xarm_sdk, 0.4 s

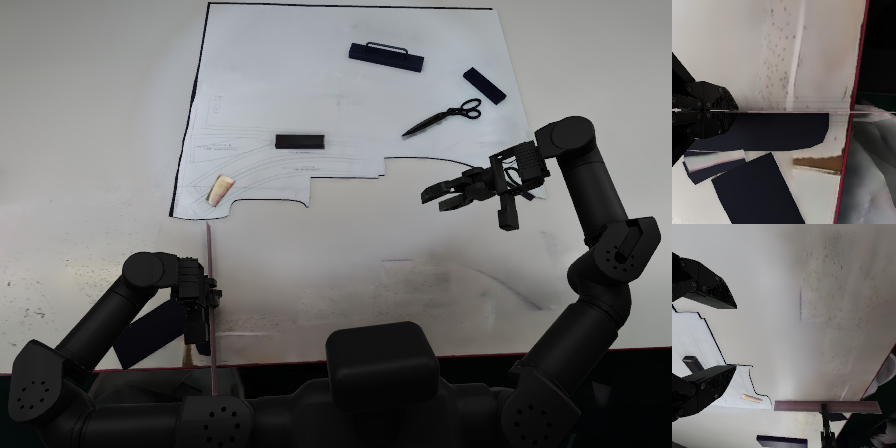R 480 -194 190, 0 69 -73, 0 73 69, 72. L 280 386 30, -1 8 -100, -11 99 8, 3. Camera 52 52 1141, 37 -1 -93, -4 -100 -1
right.set_servo_cartesian([479.6, -193.7, 190.1, 136.7, 0.2, -180.0])
right.set_gripper_position(569)
left.set_servo_cartesian([280.4, 386.5, 29.8, 175.6, 0.1, -173.6])
left.set_gripper_position(20)

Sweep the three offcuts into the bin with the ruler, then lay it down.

right.set_servo_cartesian([479.5, -193.7, 190.2, 136.6, 0.2, -179.9])
left.set_servo_cartesian([280.5, 398.1, 29.9, 175.7, 0.1, -170.5])
left.set_gripper_position(11)
